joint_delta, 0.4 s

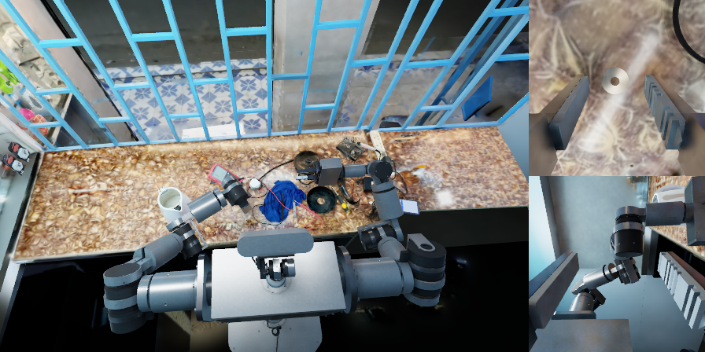R joints 137 -87 75 76 94 -76 -148, 416 -130 337, 1 100 -3, 0 -3 -100, 49. L joints -125 -108 151 -56 -23 81 1, 439 115 17, 7 -12 -99, -86 -50 0, 34. Camera -110 17 1332, 47 -1 -88, -6 -100 -2

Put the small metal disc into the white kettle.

R499496497500500501500499 L502500500504502493499499
